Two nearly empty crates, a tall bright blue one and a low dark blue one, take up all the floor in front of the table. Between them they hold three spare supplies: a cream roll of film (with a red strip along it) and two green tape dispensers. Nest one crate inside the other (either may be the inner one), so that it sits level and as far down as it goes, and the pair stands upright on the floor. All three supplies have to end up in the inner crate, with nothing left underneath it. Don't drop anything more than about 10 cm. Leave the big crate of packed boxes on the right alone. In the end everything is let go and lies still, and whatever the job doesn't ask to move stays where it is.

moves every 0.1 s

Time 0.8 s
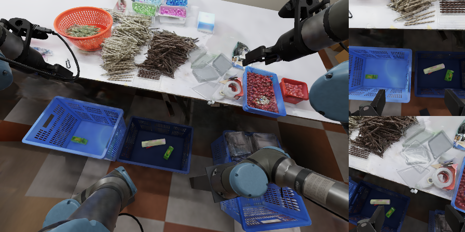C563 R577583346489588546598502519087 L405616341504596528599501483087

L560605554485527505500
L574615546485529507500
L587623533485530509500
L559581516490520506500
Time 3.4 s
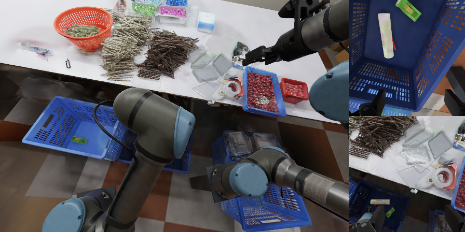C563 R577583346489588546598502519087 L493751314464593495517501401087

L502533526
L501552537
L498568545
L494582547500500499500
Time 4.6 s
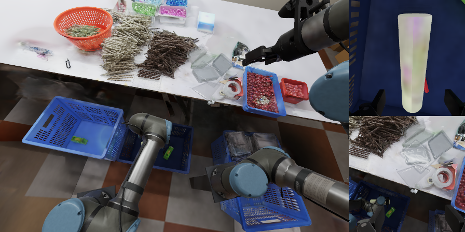C563 R577583346489588546598502519087 L479833345466594495517500401087

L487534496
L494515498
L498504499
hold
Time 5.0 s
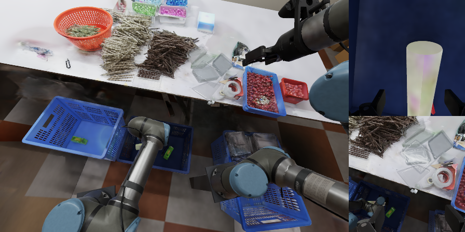C563 R577583346489588546598502519087 L476841344466594494517500401087

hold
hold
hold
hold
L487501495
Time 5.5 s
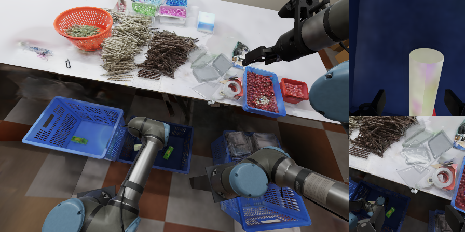C563 R577583346489588546598502519087 L476841344466594494517500401087

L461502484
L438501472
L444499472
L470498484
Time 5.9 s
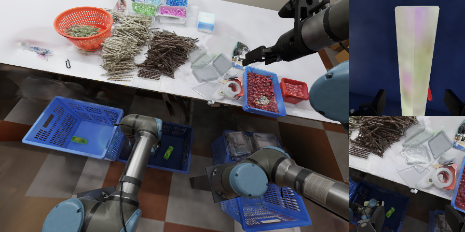C563 R577583346489588546598502519087 L458842335466594494517500401087

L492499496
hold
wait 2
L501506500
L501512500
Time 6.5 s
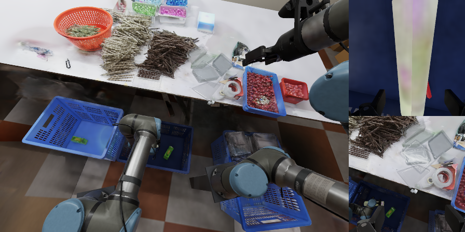C563 R577583346489588546598502519087 L457842335466594494517500401087

L501517500
L500516500
L501516500
L501516499
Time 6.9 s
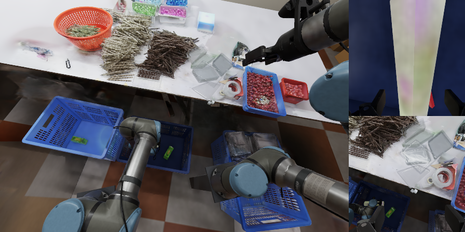C563 R577583346489588546598502519087 L457848335466594494517500401087

L500511499
L500510499
L500510500
L501511500
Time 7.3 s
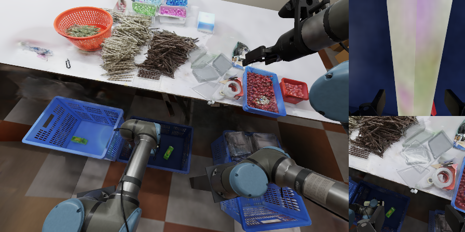C563 R577583346489588546598502519087 L457852335466594495517500401087

L501509499
L500509499
L500507499
L500505500
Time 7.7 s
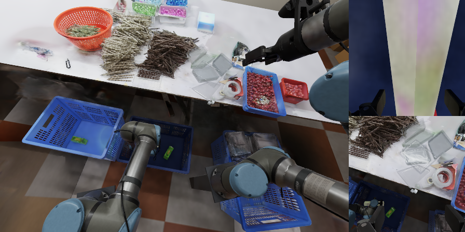C563 R577583346489588546598502519087 L457855335466594494517500401087

L501501500
L501500500
L500498499500501500460
L500497500500501500460
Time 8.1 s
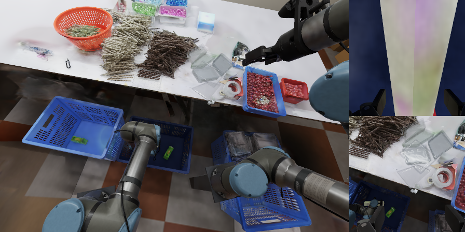C563 R577583346489588546598502519087 L457855335466594494516500401078

L501494502500501499460
L501493502500500499460
L501490501500500500460
L500487502500500500460
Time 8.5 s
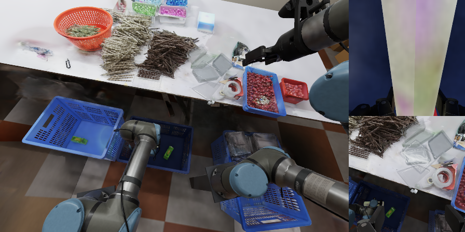C563 R577583346489588546598502519087 L457853334466594494516499401058

L500484503501500500460
L501483503
L501488503
L501494502
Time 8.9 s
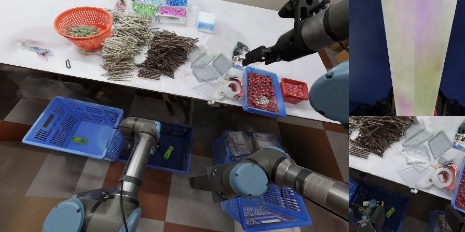C563 R577583346489588546598502519087 L457848334466594494516500401058

L500499502
L500499502
L500499502
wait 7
L500496503500498500490
L499483509500493500490
L498465518500486499490
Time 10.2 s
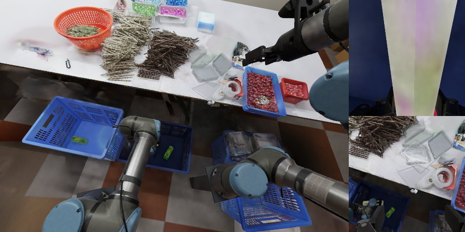C563 R577583346489588546598502519087 L457844337467594493521500402058

L496445525500480498490
L493428529501474497490
L489412527501469497490
L487402521500465498490
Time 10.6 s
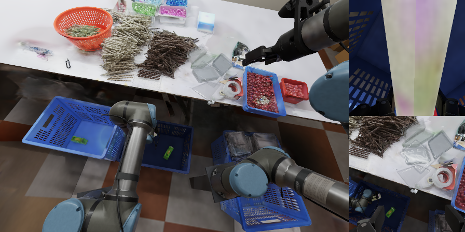C563 R577583346489588546598502519087 L454818346473595484551500414058

L485395511499464499490
L484392502499463500490
L484394491499464501490
L486402483498465501490
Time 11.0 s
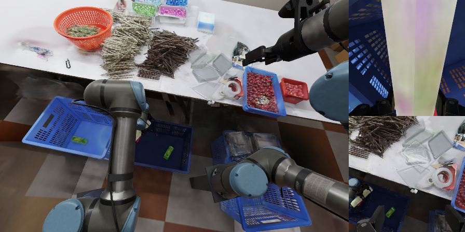C563 R577583346489588546598502519087 L448779346483595473584499446058

L488414477498469501490
L491428476498474501490
L494446479498480501490
L497467486498487501490
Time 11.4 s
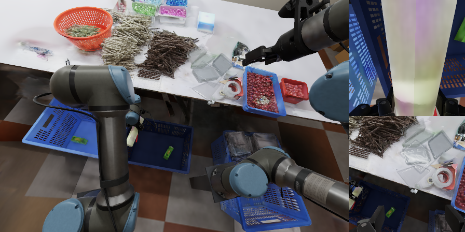C563 R577583346489588546598502519087 L445755339492594466597499474058

L499486493499494501490
L500497497
hold
hold
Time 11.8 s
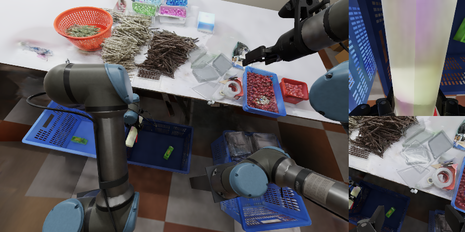C563 R577583346489588546598502519087 L445752337492594466597500477058

hold
L486498502
L448493506
L398487506
L361481497
